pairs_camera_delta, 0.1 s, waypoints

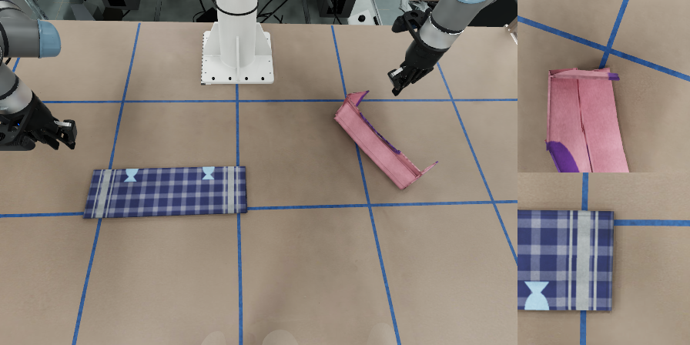R -499 -71 717, -6 41 91, -100 2 -7, 37. L 386 -230 787, -5 41 91, 94 -30 19, 0. Camera 809, 5 -41 -91

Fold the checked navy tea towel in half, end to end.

R: position x=+4 y=+74 z=+44 rotation rx=-0.2 ry=+0.3 rz=+0.5 grip=+1 | L: position x=-1 y=+1 z=+0 rotation rx=-0.1 ry=+0.1 rz=+0.4
